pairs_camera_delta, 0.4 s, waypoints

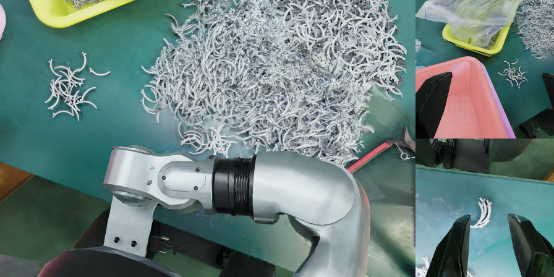R -83 73 704, -4 23 97, -97 -25 1, 32. L -330 -83 490, 62 -49 62, 66 75 -6, 82. Camera 743, 0 -6 -100

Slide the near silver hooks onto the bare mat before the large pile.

R: position x=+1 y=-2 z=-21 rotation rx=-0.4 ry=+0.6 rz=+0.9 grip=+10
